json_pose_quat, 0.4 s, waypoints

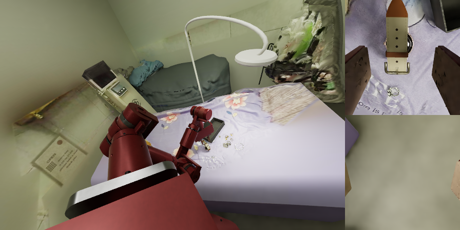R 518 -402 -19, 52 2 -85, 0 -100 -2, 74. L 396 521 85, -1 -5 -100, 100 -3 -1, 43. Base. Head 68 56. Camera 232 67 804, 8 78 -63, 85 -38 -36
{"right": {"position": [0.518, -0.402, -0.019], "rotation": [0.010, -0.962, 0.005, -0.272], "gripper": 0.074}, "left": {"position": [0.396, 0.521, 0.085], "rotation": [0.016, 0.716, 0.697, -0.022], "gripper": 0.043}, "base": [0.000, 0.000, 0.000], "head": [1.180, 0.976]}

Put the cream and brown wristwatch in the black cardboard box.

{"right": {"rotation": [0.010, -0.962, 0.005, -0.271]}, "left": {"position": [0.395, 0.522, 0.058], "rotation": [0.028, 0.713, 0.700, -0.029], "gripper": 0.042}, "head": [1.178, 0.976]}
